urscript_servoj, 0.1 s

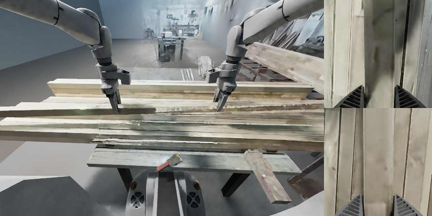R joints 48 -29 -156 -83 56 -16 60, 305 -277 994, 0 0 -100, 100 4 0, 42. L joints -46 37 145 -91 -49 30 -61, 288 264 991, 0 0 -100, -100 -3 0, 41. Base. Camera -230 25 1377, 81 0 -59, 0 -100 0
servoj([0.8376, -0.5044, -2.7209, -1.4572, 0.9783, -0.2729, 1.0543]) # right
rq_move(167) # right
servoj([-0.7999, 0.6402, 2.5294, -1.5928, -0.8580, 0.5242, -1.0681]) # left
rq_move(168) # left
set_base([0.000, 0.000, 0.0000])

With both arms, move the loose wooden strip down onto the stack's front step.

servoj([0.8724, -0.5195, -2.7347, -1.5209, 0.9855, -0.3045, 1.0294]) # right
rq_move(255) # right
servoj([-0.8208, 0.6479, 2.5389, -1.6272, -0.8594, 0.5250, -1.0594]) # left
rq_move(255) # left
